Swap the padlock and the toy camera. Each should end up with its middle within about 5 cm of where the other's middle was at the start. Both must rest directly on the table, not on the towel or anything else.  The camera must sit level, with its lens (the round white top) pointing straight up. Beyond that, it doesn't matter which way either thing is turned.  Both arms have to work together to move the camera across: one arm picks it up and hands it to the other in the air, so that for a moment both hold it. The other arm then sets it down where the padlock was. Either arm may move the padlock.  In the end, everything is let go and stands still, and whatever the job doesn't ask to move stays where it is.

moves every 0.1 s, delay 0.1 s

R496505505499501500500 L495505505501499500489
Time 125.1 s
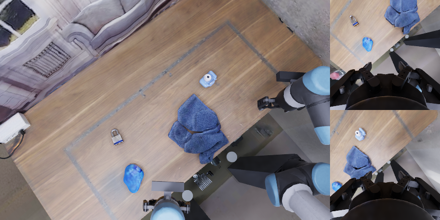C578 R599723296499600496600501494085 L502721216500600499600500496085

R493510510499502499500 L490510509501499500489
R484521522497506499500 L478523521503496500489
R477531532496510500500 L468534530505494500490
R468542543494515500500 L457547541508491500500
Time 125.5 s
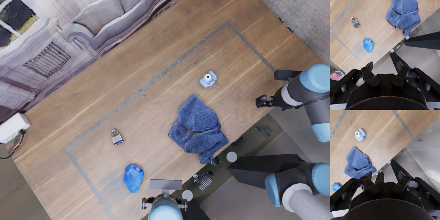C578 R598725299499600495600500491085 L499722218500600500600500497076

R462551551493519501500 L448556548510488500500
R457557556491523502500 L442563553513485500500
R454561560490526503500 L439566556514483501500
R453563561489528504500 L437568557516482502500
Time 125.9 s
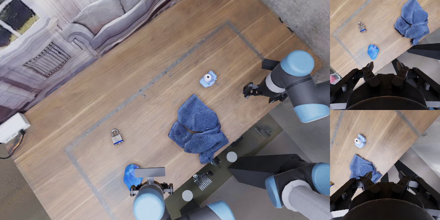C578 R589736310497599490597500477085 L488734230499600509600500506074

R452564563489530504500 L436569557517481502500
R452565563489531505500 L436569557517480503500
R451565564489531505500 L436570557517480503500
R452565563489530506500 L436570557516481504500
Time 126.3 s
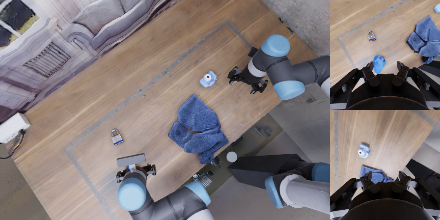C578 R578751326490598483589501454085 L473749245494597523598501521074

R452564563490528506500 L437570557515481504500
R455560559491525506500 L440566554513484504500
R458557556493522506500 L443562551511486504500
R466548546495517504500 L453551542508489503500
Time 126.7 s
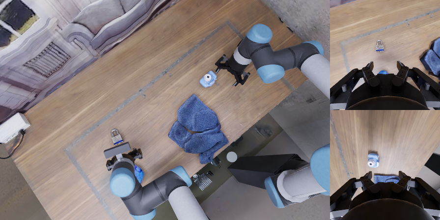C578 R567765341481596478576500435085 L458765260487593534593500536074

R473539538496512503500 L462542533506492503500
R482527525497508502500 L474529522503495502500
R489517515498504501500 L484519512502497501500
R493510507 L491511506
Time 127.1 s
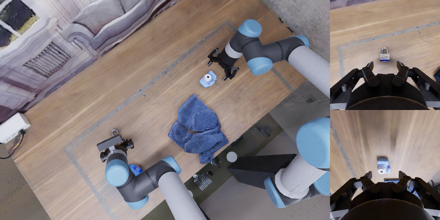C578 R560775351475594478567500426085 L448775269482591538591500542074

R496506503 L495506502
R498504500 L497504500
R499503499 L498503499
R499503499 L499503499
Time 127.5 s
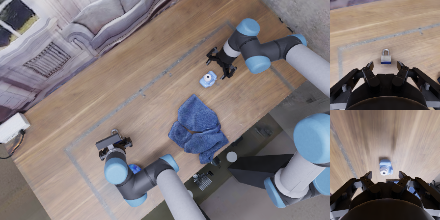C578 R559776352475594477566500425085 L447776270481590539590500543074

R499502499 L499503498
R499502499 L500502499
R499502499
R499502499
R499502498
R499502498
R500502498
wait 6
R500508499 L500507502
R500515499500501500500 L500514505
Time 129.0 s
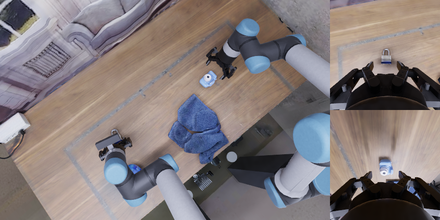C578 R559777352475594477566500425085 L446777270481590538590500544074

R500528499 L499525510499501500500
R501539500 L498534515
R501539500 L497533516
R501537500 L496531515
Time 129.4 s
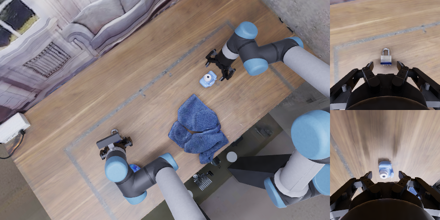C578 R559782352474594477566500425085 L446782271482591538590500543074

R500530500 L496525513
R500525500 L496521512
R500517500500501500460 L497514509501501500460
R501511500500501500460 L498508507501501500460
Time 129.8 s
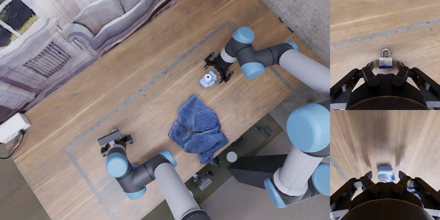C578 R559790352474594477566500425085 L445789274482591537590500543074

R501506500500501500460 L499504505501501500460
R501503500 L499501503
R501501501500501500460 L499500502501501501460
R501501501500500500460 L499499502501500501460
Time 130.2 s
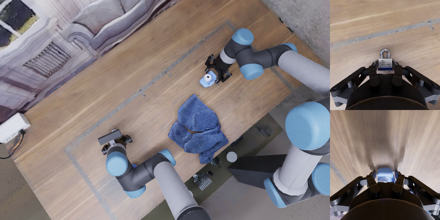C578 R559792352474594478566500425057 L445791275483591538591500542044

R501500501500500500460 L499499502500500501460
R501500501500500500460 L499499501500500500460
R501500501500500500460 L500499501500500500460
R501500501
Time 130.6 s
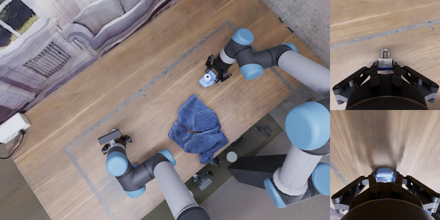C578 R559792352474594478565500424053 L445791275482591538591500542040

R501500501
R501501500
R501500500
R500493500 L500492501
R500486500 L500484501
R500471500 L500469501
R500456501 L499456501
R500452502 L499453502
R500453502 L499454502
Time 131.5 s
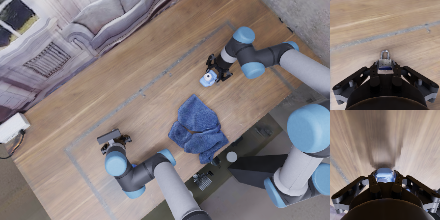C578 R559788351474594477565499424053 L445786275483591538591500542038

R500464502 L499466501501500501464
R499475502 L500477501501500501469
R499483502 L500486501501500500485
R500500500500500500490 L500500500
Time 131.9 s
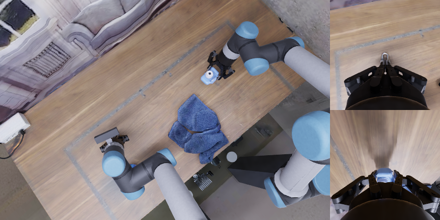C578 R559780351474594477565499424053 L445778275482591538591500542001

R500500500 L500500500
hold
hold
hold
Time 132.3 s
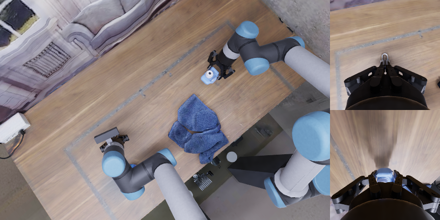C578 R559780351474594477565499424053 L445777275483591538591500542001

hold
L499501499499500500540
L499501499499500500540
L500501499499500500540
L500501499499500500540
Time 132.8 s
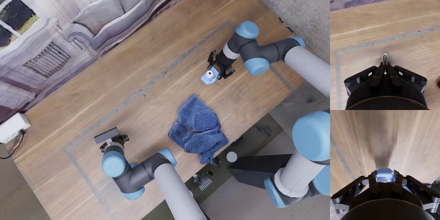C578 R559780351474594477565499424053 L445777275483591538591500542007

L499500500500500500540
L499500500500500500540
L499500500500500500533
L500500500500500500533
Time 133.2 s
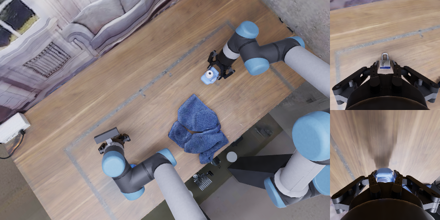C578 R559780351474594477565499424053 L445777275483591538591500542045

L500500500500500500525
L500500500500500501512
hold
hold
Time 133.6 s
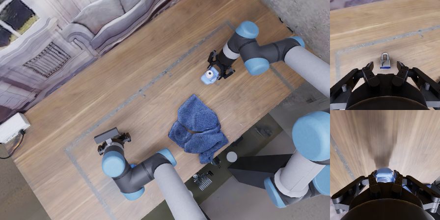C578 R559780351474594477565499424053 L445777275483591538591500542074

hold
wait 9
L501506498
L501513496
L502525495
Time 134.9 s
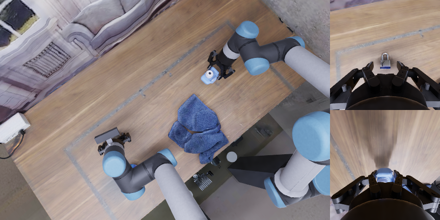C578 R559779351474594477565499424053 L445777275482591538591500542074

L501535495
L500536498
L499534500
L497529502
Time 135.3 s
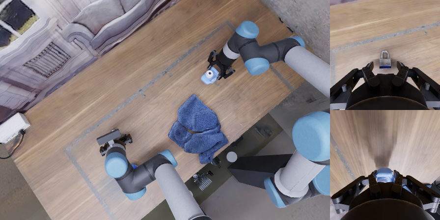C578 R559779351474594477565499424053 L446784274482591538591500542074

L497525504
L497518503500499500460
L497511503500499500460
L498506502500499500460
